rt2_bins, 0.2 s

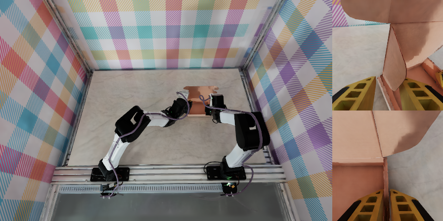R 391 -276 33, 65 -1 -76, -1 -100 0, 6. L 420 -124 79, 79 -47 -39, -44 -88 16, 32. Camera -162 0 963, 50 0 -86, -1 -100 -1

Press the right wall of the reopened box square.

0 128 128 128 128 128 128 247 127 133 128 128 128 128 165
